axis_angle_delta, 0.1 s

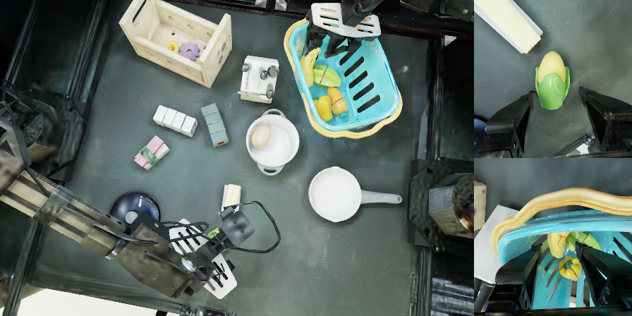R 278 -121 90, -7 30 -95, 21 -93 -31, 45. L -181 32 29, 12 -14 -98, -63 -78 3, 61. Camera -107 -10 699, 19 4 -98, 17 -98 0

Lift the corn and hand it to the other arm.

right position: -0.1 -0.1 -0.3; rotation: -0.43 0.36 0.83 0.2; gripper: 4.5
left position: 0.6 0.4 -1.1; rotation: 0.63 -0.41 0.66 1.5; gripper: 5.5
